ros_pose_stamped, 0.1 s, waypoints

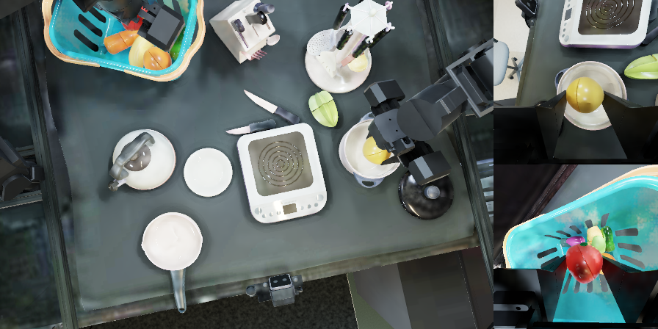R -219 -155 123, -29 -6 -96, 66 71 -24, 45. L 111 230 77, 30 -36 -89, -95 -16 -25, 46. Camera 125 -28 702, -7 2 -100, 22 97 0
right_pose: {position: {x: -0.2192, y: -0.1548, z: 0.1235}, orientation: {x: -0.369, y: -0.918, z: 0.084, w: 0.122}}
right_gripper: {position: 0.0447}
left_pose: {position: {x: 0.1111, y: 0.2296, z: 0.0772}, orientation: {x: 0.724, y: -0.647, z: 0.236, w: 0.035}}
left_gripper: {position: 0.0463}

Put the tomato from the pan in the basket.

right_pose: {position: {x: -0.2252, y: -0.1585, z: 0.1135}, orientation: {x: -0.366, y: -0.918, z: 0.087, w: 0.123}}
right_gripper: {position: 0.0000}
left_pose: {position: {x: 0.1106, y: 0.2276, z: 0.0792}, orientation: {x: 0.725, y: -0.645, z: 0.237, w: 0.033}}
left_gripper: {position: 0.0014}
